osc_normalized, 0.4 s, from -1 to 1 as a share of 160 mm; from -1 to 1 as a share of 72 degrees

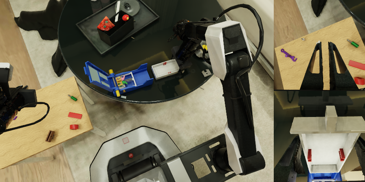R 439 -355 37, 1 17 -99, -100 7 1, 67. L 472 228 245, 73 -4 -68, -29 -93 -25, 11. Camera 157 -33 742, 31 -13 -94, -39 -92 0

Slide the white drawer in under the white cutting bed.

[-0.008, 0.014, -0.050, 0.003, 0.004, 0.003, -0.08, -0.296, 0.508, -0.341, -0.121, 0.099, 0.181, 0.79]
